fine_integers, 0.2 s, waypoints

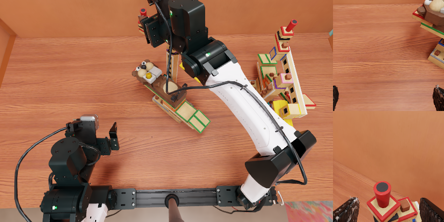R 491 66 387, 81 52 -29, 54 -84 0, 55. L 225 239 215, 85 -5 -52, -5 -100 1, 96. Camera 60 34 796, 34 -1 -94, -3 -100 0
49056,6578,38671,-21898,-6353,-16312,5466,22542,23922,21520,27109,-603,15206,9565

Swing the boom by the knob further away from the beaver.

50508,8109,38198,-21857,-6527,-16310,4484,22543,23934,21513,27109,-603,15206,9620
